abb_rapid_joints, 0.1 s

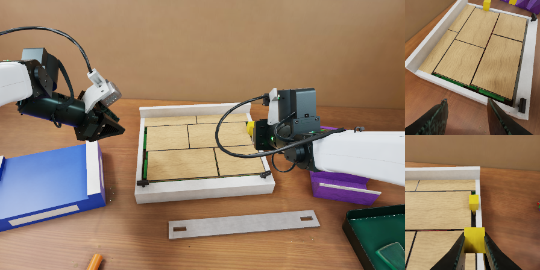R joints 14 103 60 7 4 4, 486 -143 133, 81 12 -57, 14 -99 -2, 20. L joints 10 111 88 -45 46 62, 450 212 161, 38 -66 -65, -86 -50 0, 41. Camera -19 8 590, 72 0 -69, 3 -100 3
T_ROB_R: MoveAbsJ [14.1,102.7,60.1,7.5,3.7,3.9], vmax, fine, tool0;
T_ROB_R: g_MoveTo 19.6;
T_ROB_L: MoveAbsJ [9.6,111.4,87.5,-44.5,46.1,61.8], vmax, fine, tool0;
T_ROB_L: g_MoveTo 40.6;

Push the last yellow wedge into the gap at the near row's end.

T_ROB_R: MoveAbsJ [14.0,104.3,59.1,10.4,4.2,2.9], vmax, fine, tool0;
T_ROB_R: g_MoveTo 6.8;
T_ROB_L: g_MoveTo 40.3;
